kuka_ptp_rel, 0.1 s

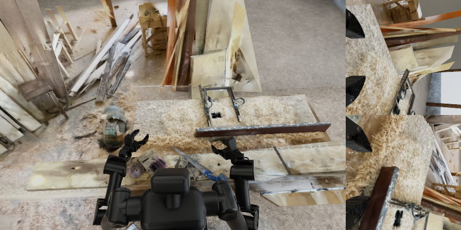R joints 15 -22 -27 -142 -10 68 41, 421 -326 95, 75 32 -58, 38 -93 -2, 76. L joints 2 26 1 -130 16 47 -20, 526 187 126, 83 -45 -34, -50 -86 -10, 64. Camera -144 -16 1317, 56 -1 -83, -6 -100 -3

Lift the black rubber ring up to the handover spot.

R: PTP_REL {A1 2.29, A2 0.42, A3 -1.70, A4 -0.38, A5 -0.40, A6 -2.52, A7 1.51}
R: GRIP(74.6)
L: PTP_REL {A1 0.44, A2 2.72, A3 0.11, A4 -0.92, A5 0.42, A6 -0.15, A7 -2.88}
L: GRIP(29.3)
